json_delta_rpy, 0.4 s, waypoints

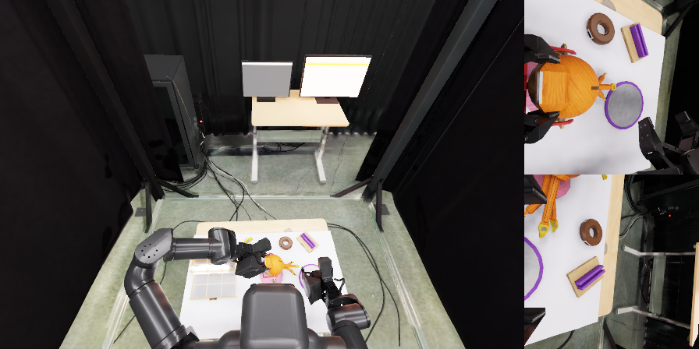R 364 -237 151, 82 8 -57, 12 -99 3, 105. L 379 -18 152, 9 -63 -77, -99 -14 0, 56. Camera -42 38 1211, 68 -4 -73, -3 -100 2

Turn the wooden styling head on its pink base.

{"left": {"position": {"x": -13.0, "y": -6.1, "z": 1.9}, "rotation": {"roll": -0.2, "pitch": -0.1, "yaw": 16.3}, "grip": 0.40}}
